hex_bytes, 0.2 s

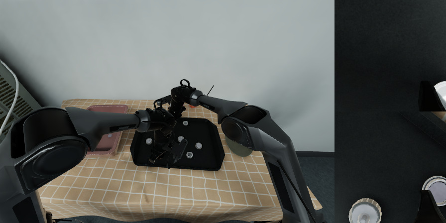R 22 492 455, -14 97 21, 84 0 55, 31. L -27 500 260, -7 100 1, -47 -3 -88, 28. Camera 534, 0 68 73, 100 0 0

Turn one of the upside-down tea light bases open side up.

7FE84A74C7E893882CB127D180E82882F66B855C2B
